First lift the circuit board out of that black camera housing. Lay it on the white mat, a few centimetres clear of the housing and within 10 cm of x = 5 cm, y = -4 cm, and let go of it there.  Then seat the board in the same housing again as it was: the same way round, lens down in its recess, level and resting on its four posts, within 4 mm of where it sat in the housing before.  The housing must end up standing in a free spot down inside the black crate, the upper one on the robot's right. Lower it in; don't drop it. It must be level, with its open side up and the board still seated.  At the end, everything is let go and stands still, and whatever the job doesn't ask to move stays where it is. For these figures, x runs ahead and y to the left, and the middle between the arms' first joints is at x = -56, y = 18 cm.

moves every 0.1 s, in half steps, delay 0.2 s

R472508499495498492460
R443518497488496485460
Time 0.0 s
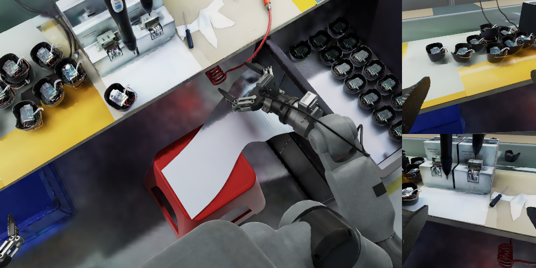C572 R516734368428528564566500575101e611740245 L377732278471527592595499531100e455742143

R445506494493496489460e533480568
R442504494495496490473e537472577
R436522493489494484485
R423518492486492484494
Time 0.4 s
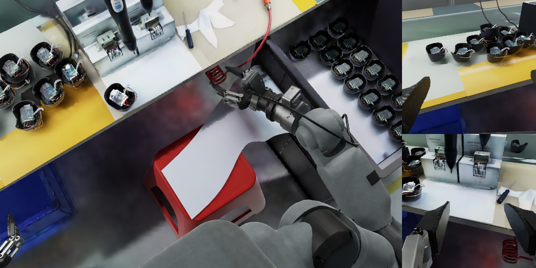C572 R505738368431540560566499575050e617735262 L377732278471527592595499531100e455742143

R426518494487494483500e547398662
R427524492488494481500e524396666
R429524493488494481500
R429522496488494481500
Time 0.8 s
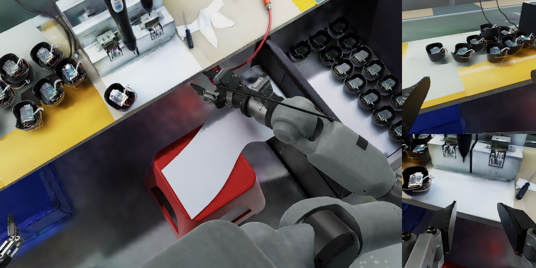C572 R492741367434552554564500577047e621723285 L377732278471527592595499531100e455742143

R427516499488494481500e450432643
R431516501490494482500e439434632
R429514505490496482500
R424518504488496481500e408438620
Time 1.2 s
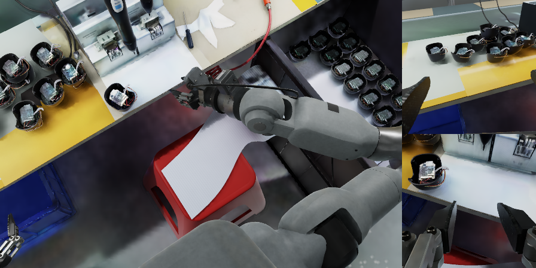C572 R477746366440566546561500580047e612709315 L377732278471527592595499531100e455742143

R420516504488494478500e399432616
R419518506489496476500e387426609
R418516510489496476500e380424597
R423514510489496479500
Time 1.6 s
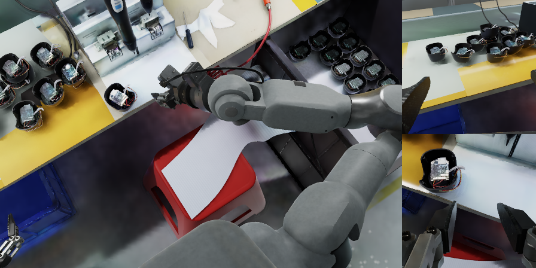C572 R462751364448578536558501582047e595699333 L377732278471527592595499531100e455742143

R435512513493496481500
R445514508491498485500e413434540
R456510510494498487500
R464508513496500491500
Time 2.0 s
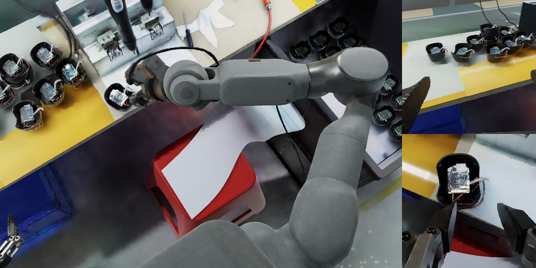C572 R451754364456585529556500583047e578689344 L377732278471527592595499531100e455742143

R471508505495500492500
R483504504497500493500e469456509
R486502503e473454505
R487502506498500496500
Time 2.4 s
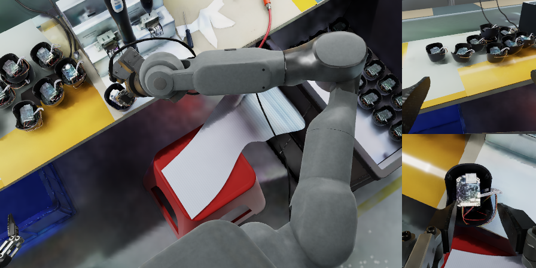C572 R444756364461588526555500583047e567682348 L377732278471527592595499531100e455742143

R486504503
R485502505498498496500
R486504500e468454501
R486504500498500496500e467446500
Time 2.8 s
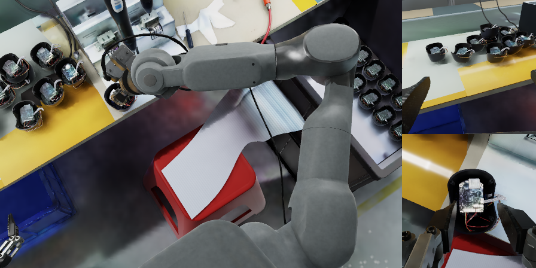C572 R442756365463590524555500584047e562676348 L377732278471527592595499531100e455742143

R493502507
R495500504
Re494486499
Re494486499
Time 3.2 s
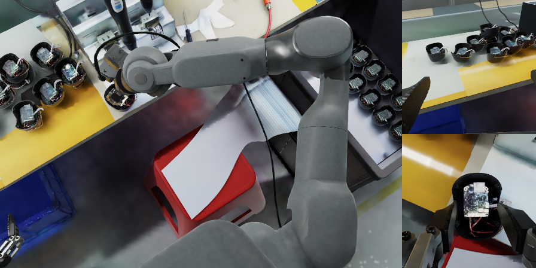C572 R440757365464591523554500584047e558670348 L377732278471527592595499531100e455742143

hold
hold
hold
hold
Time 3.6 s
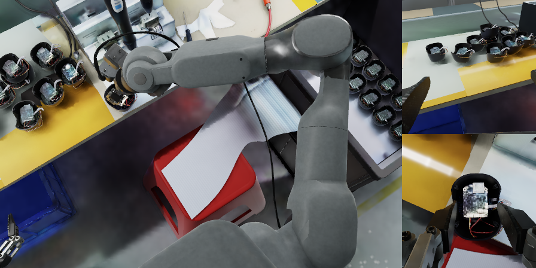C572 R440757365464591523555500584047e557669348 L377732278471527592595499531100e455742143

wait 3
R501520503
R500536504500498500500
R502540504e486488500
R501532503e482476498
R503522507
R503522507
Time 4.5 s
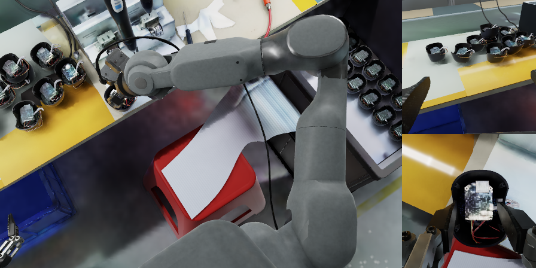C572 R439763365464590522554501584047e556668348 L377732278471527592595499531100e455742143

R500520504e485482498
R499518502e481474497
R503512507
R503512507
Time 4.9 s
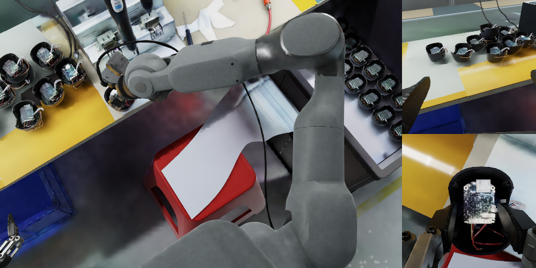C572 R439767365464590522554501584047e553666348 L377732278471527592595499531100e455742143

R501514503
R500512500e482478496
R502508501e484474495
R503500507
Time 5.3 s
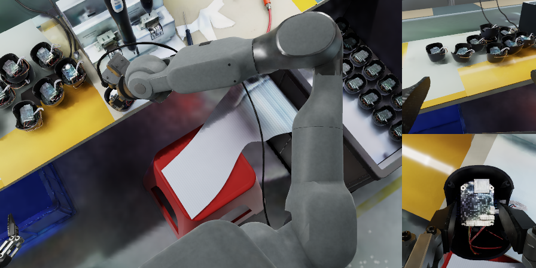C572 R439769365464591522554501584047e552664348 L377732278471527592595499531100e455742143

R502500504
hold
hold
R500500500500500500477
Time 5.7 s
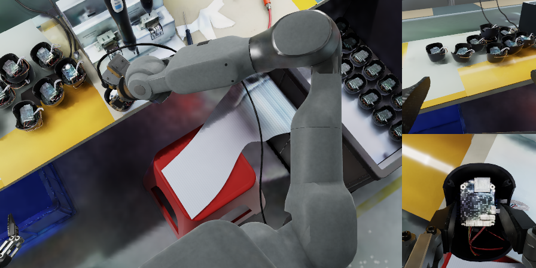C572 R439769366464591523554500584047e550662347 L377732278471527592595499531100e455742143

R500500500500500500477
R500500500500500500484
R500500500500500500490
R500500500500500500490
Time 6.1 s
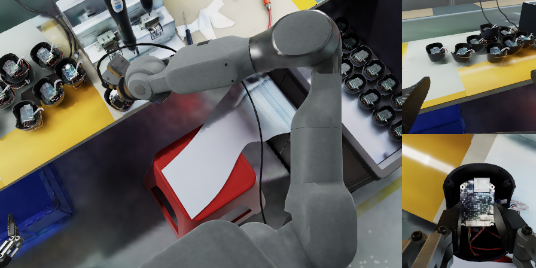C572 R439769366464591523554500584035e550661347 L377732278471527592595499531100e455742143

R500500500500500500490
R500484500
R500468500
R501446503
R501432503e507448485
R513438517499498497490e513446482
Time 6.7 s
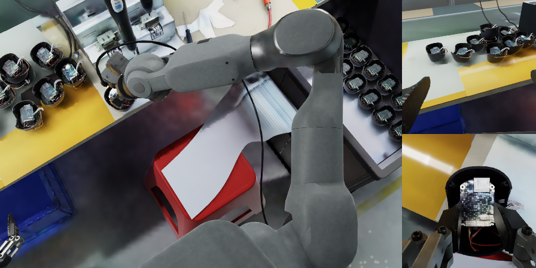C572 R439764366465591522554500584035e551658346 L377732278471527592595499531100e455742143

R532452532
R548478547498502496490
R556494554496502495490e528478489
R558502555497502493490e519476488
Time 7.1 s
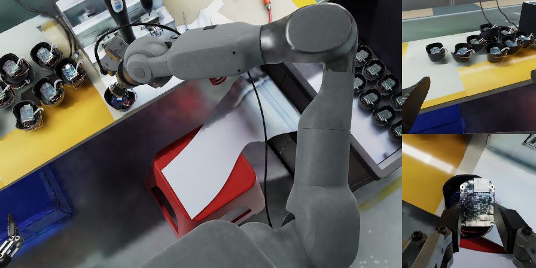C572 R444755370466592521553500585035e555651344 L377732278471527592595499531100e455742143

R560500559500502493490
R557510552499502494490
R555520551496502495490
R538540533e487484494
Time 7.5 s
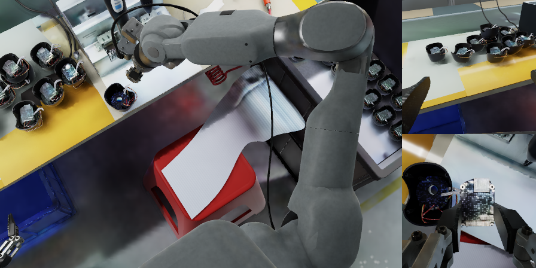C572 R456756381470593518553501585035e559648343 L377732278471527592595499531100e455742143

R525546525e478488498
R514544511
R512526507
R506522501e474484496
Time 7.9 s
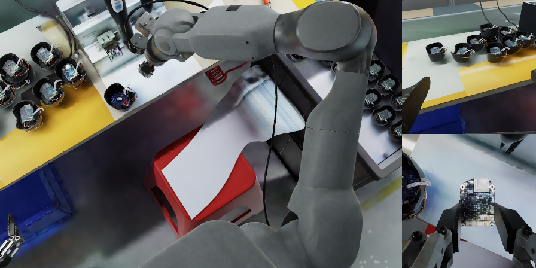C572 R460763385471594518554501584035e558647342 L377732278471527592595499531100e455742143

R500522500e464478494
R505524503
R505520503
R502518501e474490496
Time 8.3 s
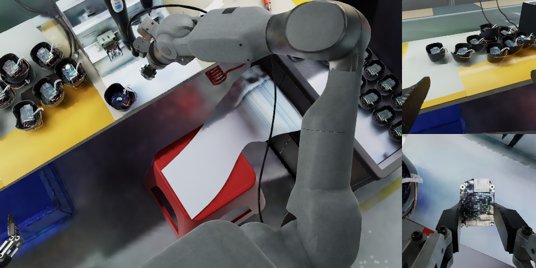C572 R460767385471594518554500584035e553645342 L377732278471527592595499531100e455742143

R500518500e467484493
R505516503
R505514503
R503510499
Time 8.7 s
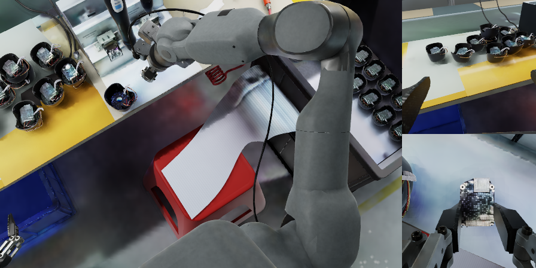C572 R460771385471594518554500584035e549644341 L377732278471527592595499531100e455742143

R500506500e480488494
Re480488494
hold
hold
